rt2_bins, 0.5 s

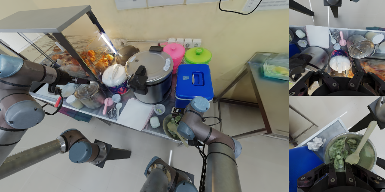R 382 -268 115, 4 9 -100, -81 59 2, 31. L 372 378 432, 50 2 -87, -3 100 0, 88. Camera 122 -164 847, 47 27 -84, 29 -95 -14

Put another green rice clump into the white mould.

0 129 130 109 128 133 128 163 128 128 128 128 128 128 0
